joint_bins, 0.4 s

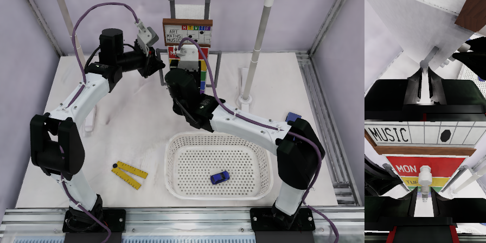R joints 53 101 81 6 55 11, 406 -4 283, 99 -6 -14, -6 -100 0, 36. L joints -14 101 85 -7 41 18, 463 83 261, 52 -80 -30, -85 -53 -3, 13. Camera -175 0 944, 51 2 -86, 0 -100 -2

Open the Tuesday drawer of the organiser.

128 128 129 128 127 128 90 128 128 128 128 128 128 0
